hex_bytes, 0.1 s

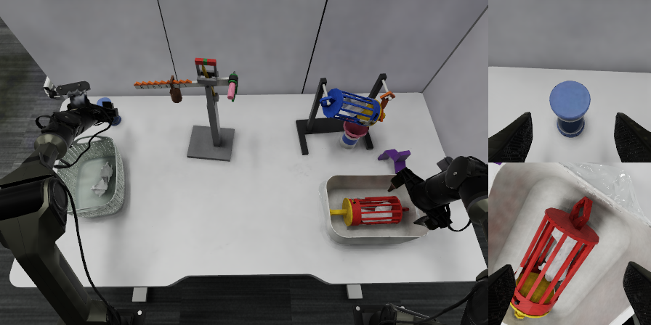R 383 727 266, -4 99 14, 54 14 -83, 85. L -411 736 556, -5 65 76, 100 0 6, 63. Camera 857, 0 89 46, 100 0 0

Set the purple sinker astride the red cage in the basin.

8467DD7F781482571F30C8008008008008008005AF
